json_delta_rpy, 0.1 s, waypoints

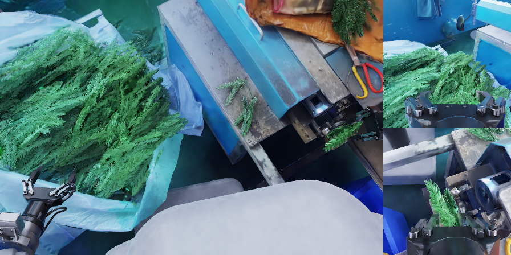R 247 -493 95, 7 32 -95, 100 -2 7, 34. L 299 324 142, 78 -22 -58, -27 -96 0, 88. Camera 113 -4 1009, 25 -5 -97, -20 -98 0

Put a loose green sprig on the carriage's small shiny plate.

{"right": {"position": {"x": -4.3, "y": -1.5, "z": -5.2}, "rotation": {"roll": -0.1, "pitch": 0.2, "yaw": -0.1}, "grip": 0.34}}
